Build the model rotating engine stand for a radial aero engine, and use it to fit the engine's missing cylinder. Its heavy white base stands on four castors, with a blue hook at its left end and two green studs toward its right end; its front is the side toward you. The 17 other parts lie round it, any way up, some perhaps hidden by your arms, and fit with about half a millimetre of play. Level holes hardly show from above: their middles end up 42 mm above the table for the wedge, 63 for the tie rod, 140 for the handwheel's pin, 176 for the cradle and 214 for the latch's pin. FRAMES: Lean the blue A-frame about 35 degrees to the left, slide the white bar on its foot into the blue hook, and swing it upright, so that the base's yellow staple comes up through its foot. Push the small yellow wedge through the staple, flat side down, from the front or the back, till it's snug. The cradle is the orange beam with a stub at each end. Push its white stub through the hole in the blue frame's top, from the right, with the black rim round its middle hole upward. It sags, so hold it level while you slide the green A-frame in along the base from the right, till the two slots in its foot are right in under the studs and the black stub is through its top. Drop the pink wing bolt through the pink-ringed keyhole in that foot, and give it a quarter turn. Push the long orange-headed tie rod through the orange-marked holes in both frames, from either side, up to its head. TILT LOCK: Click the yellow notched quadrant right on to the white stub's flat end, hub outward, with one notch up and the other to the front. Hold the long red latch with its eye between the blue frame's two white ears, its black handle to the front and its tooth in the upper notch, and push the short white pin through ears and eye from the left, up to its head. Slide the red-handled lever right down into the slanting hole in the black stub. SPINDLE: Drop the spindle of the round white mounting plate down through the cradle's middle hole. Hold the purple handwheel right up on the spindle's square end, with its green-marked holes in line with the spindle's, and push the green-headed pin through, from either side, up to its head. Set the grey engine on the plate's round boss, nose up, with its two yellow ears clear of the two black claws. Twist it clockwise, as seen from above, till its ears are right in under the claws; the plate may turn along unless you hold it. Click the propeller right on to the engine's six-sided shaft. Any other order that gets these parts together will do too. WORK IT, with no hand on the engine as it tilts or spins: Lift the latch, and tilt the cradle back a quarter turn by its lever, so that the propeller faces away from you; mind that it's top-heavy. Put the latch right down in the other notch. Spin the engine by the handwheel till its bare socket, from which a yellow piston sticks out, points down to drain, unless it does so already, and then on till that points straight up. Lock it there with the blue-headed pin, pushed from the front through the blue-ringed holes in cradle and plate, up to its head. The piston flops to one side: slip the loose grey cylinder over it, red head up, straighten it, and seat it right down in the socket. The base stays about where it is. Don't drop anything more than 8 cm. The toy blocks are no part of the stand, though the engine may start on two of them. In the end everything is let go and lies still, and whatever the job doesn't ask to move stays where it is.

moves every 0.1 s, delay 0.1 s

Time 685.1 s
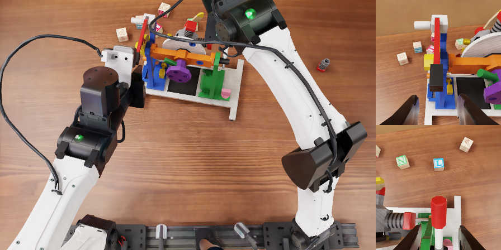C573 R526659358511582555598498483032 L471660335518547587598502479040

R542484451509513495500 L519496493518513536512
R553500451514519493500 L524507492521513546517
R557518457516523491500 L523514490523512551512
R556546468515525488500 L519522484524509554517
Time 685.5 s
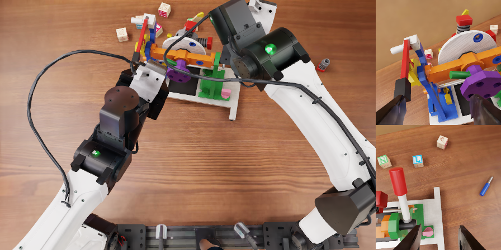C573 R540657342523574563595498468032 L484660331523532592585540466063

R552560478515526487500 L515527480524506555512
R548567489516526487505 L508533478523503554508
R546567495517526487505 L504537478521500553500
R543566505517524488500 L500535496516497546500
